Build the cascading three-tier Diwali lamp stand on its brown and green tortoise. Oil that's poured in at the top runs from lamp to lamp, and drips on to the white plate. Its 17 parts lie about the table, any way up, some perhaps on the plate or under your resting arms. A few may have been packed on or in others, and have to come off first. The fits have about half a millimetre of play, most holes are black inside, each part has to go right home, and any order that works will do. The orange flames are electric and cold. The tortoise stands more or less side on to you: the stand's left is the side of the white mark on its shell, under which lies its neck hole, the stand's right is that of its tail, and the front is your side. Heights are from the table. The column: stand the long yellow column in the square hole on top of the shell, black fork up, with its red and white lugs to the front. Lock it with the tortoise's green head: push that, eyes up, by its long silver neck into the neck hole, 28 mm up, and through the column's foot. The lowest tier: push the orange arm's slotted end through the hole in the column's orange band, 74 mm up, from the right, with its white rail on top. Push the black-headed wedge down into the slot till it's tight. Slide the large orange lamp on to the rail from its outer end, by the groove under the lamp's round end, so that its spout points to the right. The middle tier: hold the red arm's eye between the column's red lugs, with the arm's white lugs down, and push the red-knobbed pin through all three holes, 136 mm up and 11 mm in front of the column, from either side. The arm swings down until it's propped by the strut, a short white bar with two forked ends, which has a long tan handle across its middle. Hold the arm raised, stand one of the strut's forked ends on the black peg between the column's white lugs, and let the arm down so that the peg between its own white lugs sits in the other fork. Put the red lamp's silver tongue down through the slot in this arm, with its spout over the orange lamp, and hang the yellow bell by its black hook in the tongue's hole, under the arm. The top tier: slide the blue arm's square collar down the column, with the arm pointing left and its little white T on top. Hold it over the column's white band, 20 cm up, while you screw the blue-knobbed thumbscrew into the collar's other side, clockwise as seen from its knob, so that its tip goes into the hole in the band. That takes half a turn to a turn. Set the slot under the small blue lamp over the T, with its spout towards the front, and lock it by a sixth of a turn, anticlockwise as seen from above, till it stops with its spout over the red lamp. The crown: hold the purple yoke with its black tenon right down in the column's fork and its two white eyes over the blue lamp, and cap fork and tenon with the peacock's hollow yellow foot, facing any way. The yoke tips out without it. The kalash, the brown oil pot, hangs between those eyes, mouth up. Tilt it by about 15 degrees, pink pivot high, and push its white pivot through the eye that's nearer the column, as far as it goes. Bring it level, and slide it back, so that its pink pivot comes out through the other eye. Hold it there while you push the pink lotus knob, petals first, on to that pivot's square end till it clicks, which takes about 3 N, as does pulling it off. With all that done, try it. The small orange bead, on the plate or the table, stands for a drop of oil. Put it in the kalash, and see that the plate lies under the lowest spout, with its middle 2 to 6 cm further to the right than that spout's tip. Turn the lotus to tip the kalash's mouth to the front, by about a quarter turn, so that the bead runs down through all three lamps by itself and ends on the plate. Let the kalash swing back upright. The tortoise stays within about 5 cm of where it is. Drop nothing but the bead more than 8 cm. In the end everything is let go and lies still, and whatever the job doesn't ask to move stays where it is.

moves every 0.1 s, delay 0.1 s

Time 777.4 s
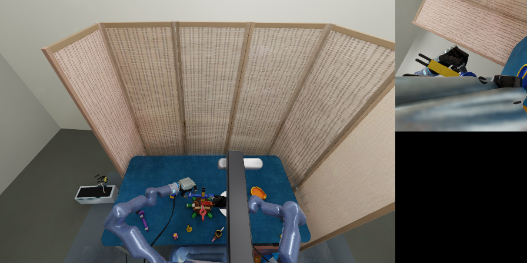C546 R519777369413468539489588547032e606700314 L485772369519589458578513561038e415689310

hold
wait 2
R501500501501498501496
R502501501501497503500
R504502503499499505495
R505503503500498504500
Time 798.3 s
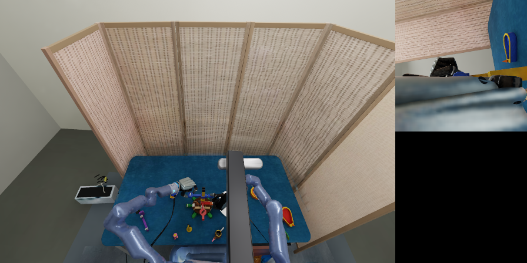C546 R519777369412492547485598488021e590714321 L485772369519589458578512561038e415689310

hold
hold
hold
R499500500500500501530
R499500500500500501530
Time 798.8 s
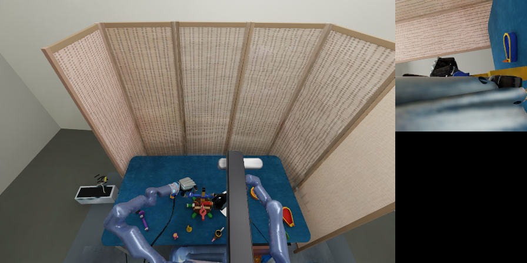C546 R519777369412492547484598488021e590714321 L485772369519589458578512561038e415689310

R500499500500500500520
R502502499500500499505
R501502499
hold
hold
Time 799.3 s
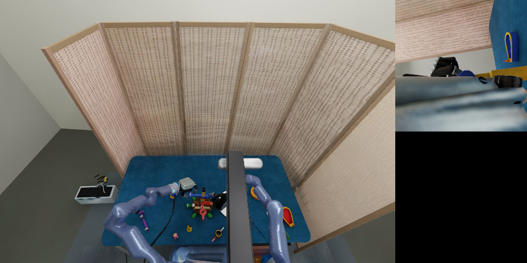C546 R519777369412491547484598488039e591714321 L485772369519589458578512561038e415689310

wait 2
R506497496
R511493493
R520494493503499497500
R524498492506498494500
R525505502510497490500
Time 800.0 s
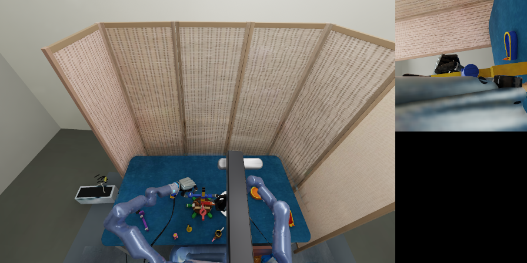C546 R524775366412493546486599490040e597711319 L485772369519589458578512561038e415689310

R524510512513496487500
R522511515515495486500
R520511514515494486500
R520510515515494487500
R519509515515494487500
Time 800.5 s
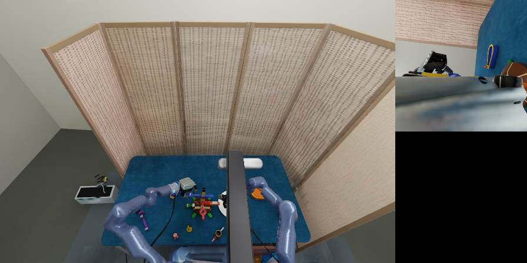C546 R536781371408503538509599513040e601703317 L485772369519589458578512561038e415689310

R517508515515494488500
R515507515515494489500e504495497
R514506515516493489500e505496497
R514506514516492489500
R512505514516493490500
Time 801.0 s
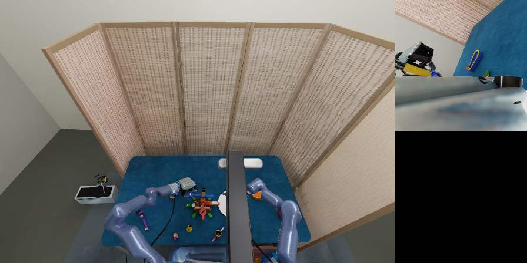C546 R544785378406513531525588539040e602700316 L485772369519589458578512561038e415689310

R510505513517492491500
R506503511517491491500
R506503511517491491500
R502502509517489491500
R501502507517489491500
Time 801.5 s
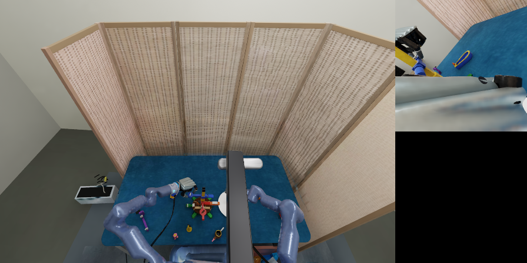C546 R549788385405519525531569565040e603697315 L485772369519589458578512561038e415689310

R498501505518489492500
R498503504518488492500
R497502503518489493500
R496500503518491494500
R493499500518491495500
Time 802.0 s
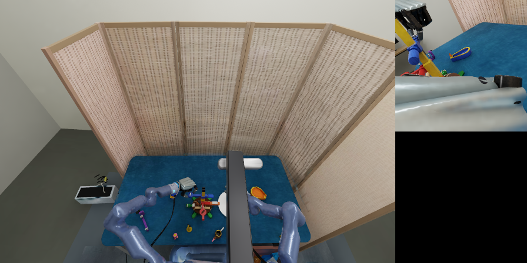C546 R548789387404523516525545586040e607703314 L485772369519589458578512561038e415689310

R493498499518491495500
R491497496518492496500
R489496495518492498500
R487495492519492499500
R487494490520493499500
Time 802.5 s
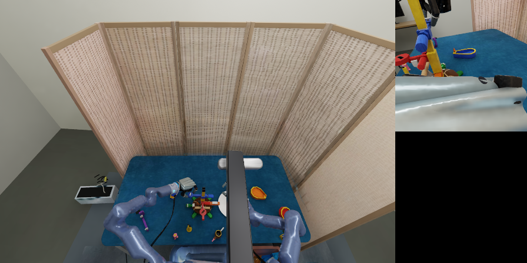C546 R543788385404525509512511599040e613722309 L485772369519589458578512561038e415689310

R485493487519494501500
R485493486519494502500
R484492483519496503500
R484491481519497505500
R485491480517499507500
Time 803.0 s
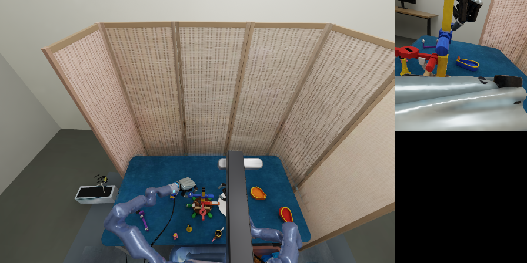C546 R535784378402518507503478598040e613740300 L485772369519589458578512561038e415689310

R489493483514500506500
R490494486511501506500
R495496493507501503500
R496497493505501503500
R498496494505501504500
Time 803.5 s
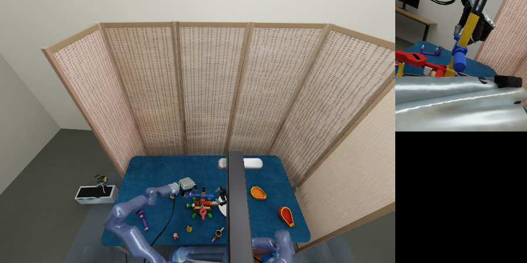C546 R530782371401506510506461592040e607752295 L485772369519589458578512561038e415689310

R496497493505501504500
R497497494505501503500
R497497494505501503500
R498497494505501503500
R498497494504501503500
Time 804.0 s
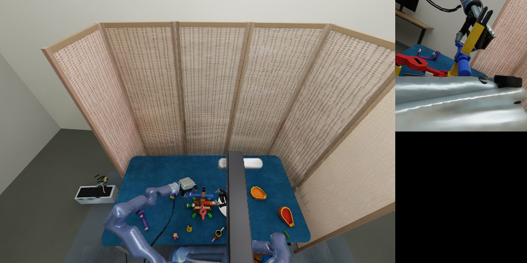C546 R529780368401499511510454588040e603757293 L485772369519589458578512561038e415689310

R499498497
hold
hold
hold
R496499501500500499485
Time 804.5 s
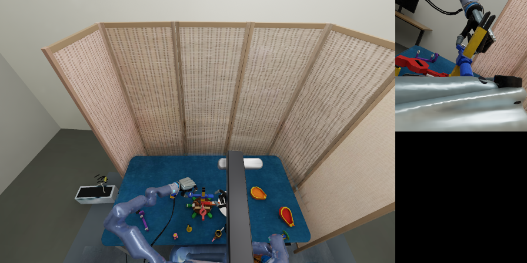C546 R528780367401497512512452587040e601758292 L485772369519589458578512561038e415689310

R492499502500499498485
R489498502500498498493
R489498502
R492499502
R493499501500499499500
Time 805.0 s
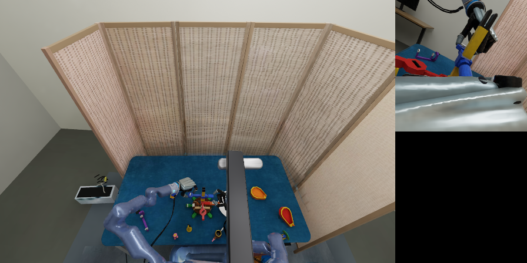C546 R525779368401499511510451587030e600758293 L485772369519589458578512561038e415689310

R491499500501498498500
R490499500500498498500
R489500500500498499493
R493500503500499500493e494496508
R497500503e496496507
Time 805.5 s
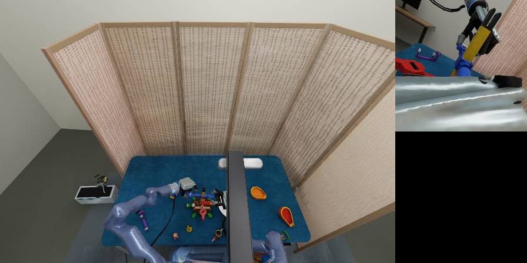C546 R522779368400501509508451587025e598758295 L485772369519589458578512561038e415689310

hold
R500500500500500500479
R500500500500500500479
R500500500500500499483
R500500500500500499483
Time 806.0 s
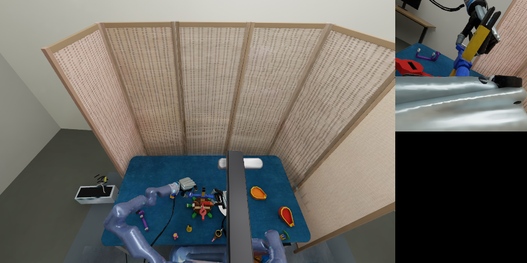C546 R521779369400501509507451587021e597757296 L485772369519589458578512561038e415689310

R500500500500500500483
hold
hold
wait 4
R500499500500499498490
R500498500500499495490
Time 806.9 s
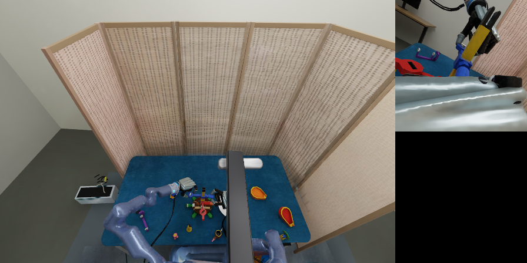C546 R521779369400502509507451587021e598756296 L485772369519589458578512561038e415689310

R501498501500499494490
R501498501500498494490
R500498501500498494490
R500498500499499494490
R500498500499499495490
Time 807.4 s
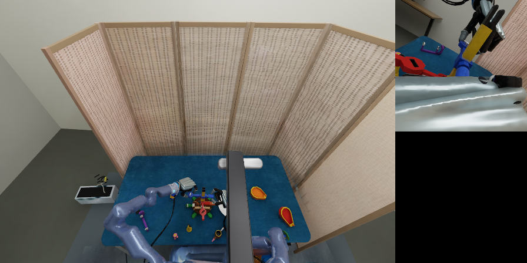C546 R522778369401512507500450587021e601753298 L485772369519589458578512561038e415689310

R500499501500498495490
R500499501500499496490
hold
hold
hold
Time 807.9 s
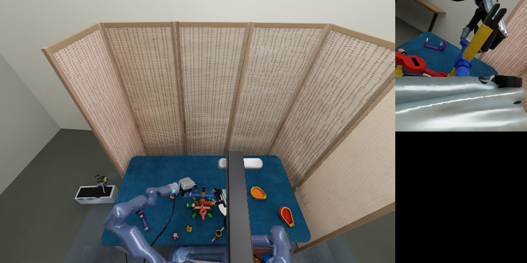C546 R522778369402518506496451587021e603750300 L485772369519589458578512561038e415689310

R499500500
R498500500
R498500500
R500500500
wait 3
R499500500492500500490
R499499500484499500490
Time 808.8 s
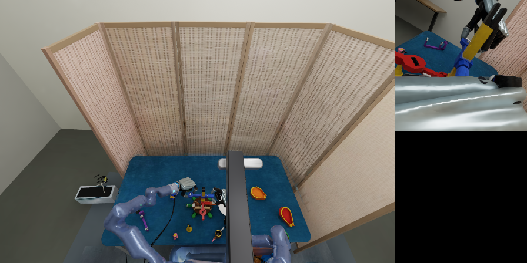C546 R522778369402519506496452588021e604749300 L485772369519589458578512561038e415689310

R499499500480499501490
R499499500480499501490
R499499501480499501490
R498499501480498500490
R498499501480498500490
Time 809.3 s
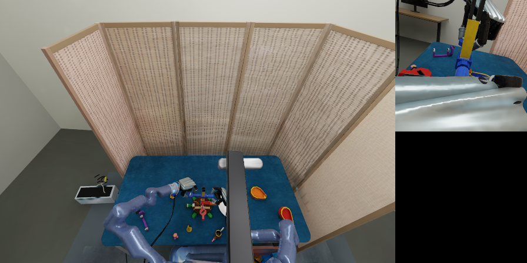C546 R522778369402519498495484599021e611738304 L485772369519589458578512561038e415689310

R500500500500500500490
R500500500500500500490
R500500499497500500490
R500500500497500500490
hold
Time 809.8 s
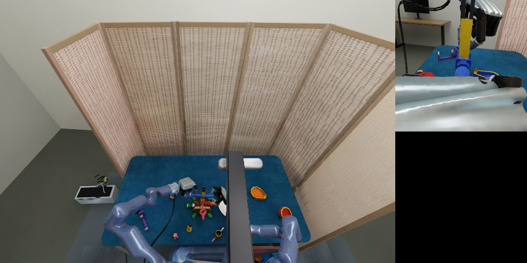C546 R522778370402520495494494600021e612731307 L485772369519589458578512561038e415689310

hold
R500499500492500500490
R500499500483499500490
R500499500480499500490
R499499500480499500490
R499499500480499500490
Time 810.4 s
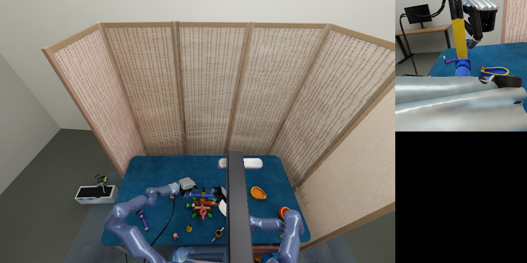C546 R522778369402518490493513599021e612721310 L485772369519589458578512561038e415689310

R499499500480499501490
R499499500479499501490
R499499500479499500490
R499499500479499501490
R499502497480500501490
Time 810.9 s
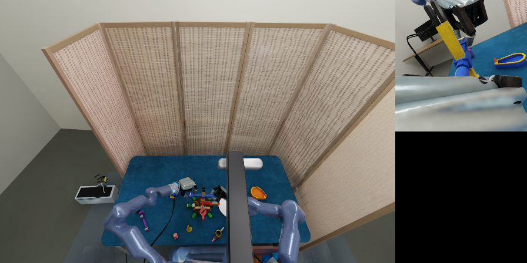C546 R522778370403514481490550586021e602695315 L485772369519589458578512561038e415689310

R498498500488501501490
R500500500500500500490
R500500500500500500490
R501499500497502501490
hold
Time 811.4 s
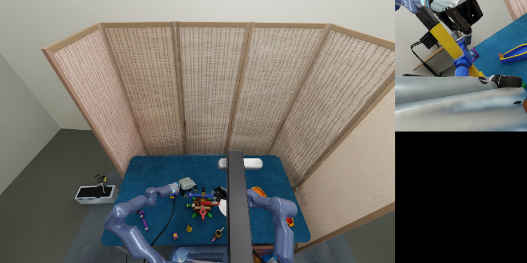C546 R522778369403511480491561579021e588683316 L485772369519589458578512561038e415689310

hold
hold
hold
R500499500500500500529
R500499500500500500529
R500500500500500500520
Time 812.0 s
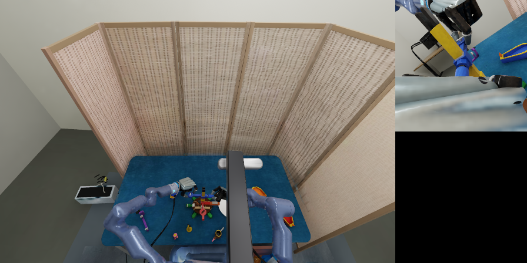C546 R522778369403511480491562578029e585682315 L485772369519589458578512561038e415689310

R501500501500500500506
hold
Re504502500
Re505502500
R501502498e505502500
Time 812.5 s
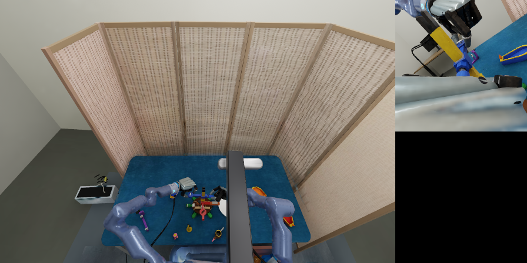C546 R521777369402509481491562578040e585681315 L485772369519589458578512561038e415689310

R502502500
R507497500
R513494501
R521495504501501504500
R527498506501501507500
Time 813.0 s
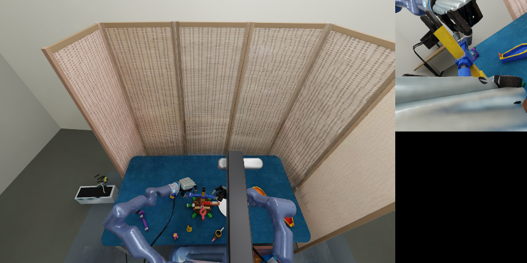C546 R525777370403510479490561578040e588682314 L485772369519589458578512561038e415689310

R526502509502503513500e546529496
R518502509503503517500e547540495
R513502512501508522500
R514505511504505519500
R514507511505506519500
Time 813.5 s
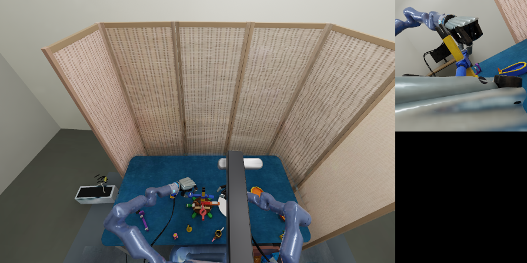C546 R536778375402487484480552583040e609699312 L485772369519589458578512561038e415689310

R514508511506506518500
R513509510506508517500
R511510508507508516500
R509511505508508515500
R509511501510508514500
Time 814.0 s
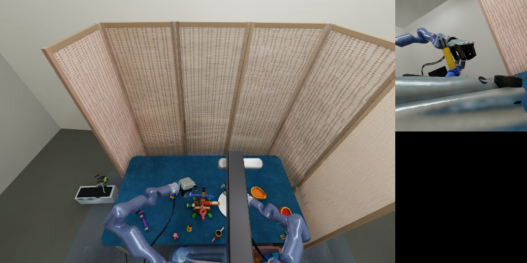C546 R543782381407464492479536591040e617723306 L485772369519589458578512561038e415689310

R505510495510508513500
R502509491511508512500
R495504486513508510500
R490502481514508508500
R479495477514507507500
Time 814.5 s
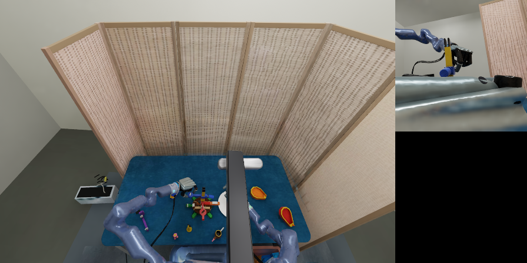C546 R546787380413450498493508599040e611749294 L485772369519589458578512561038e415689310

R473492476513505504500
R478490482509502504500
R482491486506500503500
R481492487506499501500
R479491487505498502500
